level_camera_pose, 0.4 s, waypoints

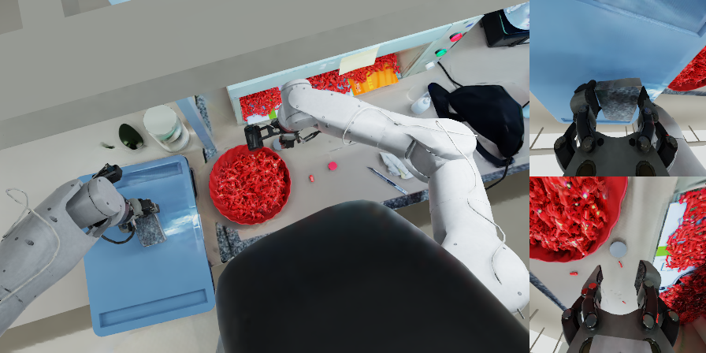R 53 968 299, -12 99 -2, -23 -1 97, 59. L -317 868 58, 7 100 -1, 90 -6 43, 67. Camera 1040, 0 98 18, 100 0 0
R513742325488599498477499597059 L421717264507600499590494543067

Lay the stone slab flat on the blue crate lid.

R514742325488599498477499597058 L399718266503600500595498530026
